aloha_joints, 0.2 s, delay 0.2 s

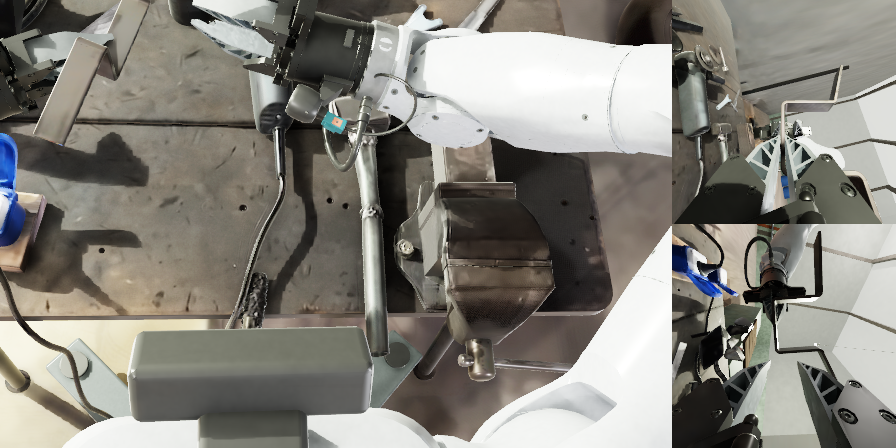R joints 26 -54 -59 -100 -9 -17 -59, 441 36 280, 22 97 14, -15 -11 98, 31. L joints 3 -8 19 -108 -143 29 -36, 412 125 267, 39 -92 4, -22 -5 97, 5. Camera -8 7 847, 39 -13 -91, -5 -99 12
[0.059, -0.143, 0.331, -1.885, -2.493, 0.514, -0.630, 0.06, 0.448, -0.946, -1.038, -1.746, -0.150, -0.288, -1.023, 0.38]

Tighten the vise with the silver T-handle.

[0.057, -0.144, 0.331, -1.882, -2.494, 0.515, -0.635, 0.00, 0.475, -0.673, -1.019, -2.031, 0.261, -0.203, -0.897, 0.00]
